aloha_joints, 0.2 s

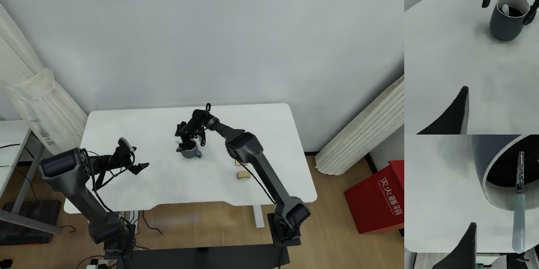R joints 32 154 -124 35 55 100, 413 92 111, -5 52 -85, -100 -8 1, 84. L joints 23 106 -34 92 -47 -27, 318 258 166, 45 -61 -66, -80 -60 1, 99. Camera -144 -4 1079, 52 -2 -85, -6 -100 -1
[0.399, 1.856, -0.590, 1.603, -0.823, -0.475, 0.99, 0.554, 2.685, -2.171, 0.619, 0.955, 1.746, 0.84]

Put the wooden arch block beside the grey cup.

[0.399, 1.856, -0.590, 1.603, -0.823, -0.475, 1.00, 0.538, 2.622, -2.100, 0.616, 0.958, 1.721, 0.85]
